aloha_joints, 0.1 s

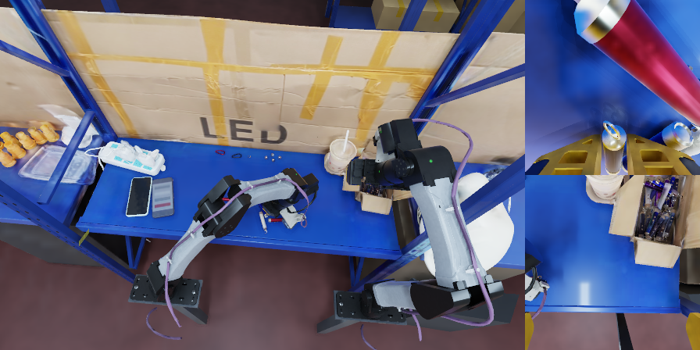R joints 16 78 98 -84 6 14, 273 -253 313, 44 1 -90, 0 -100 -1, 93. L joints -52 138 108 -68 -21 74, 312 7 13, 21 31 -93, -79 61 2, 12. Camera -158 23 967, 53 2 -85, 7 -100 2
[-0.906, 2.403, 1.891, -1.182, -0.369, 1.297, 0.13, 0.275, 1.368, 1.709, -1.468, 0.113, 0.253, 1.00]

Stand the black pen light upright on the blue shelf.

[-0.905, 2.396, 1.892, -1.192, -0.363, 1.296, 0.00, 0.275, 1.368, 1.709, -1.468, 0.113, 0.253, 1.00]
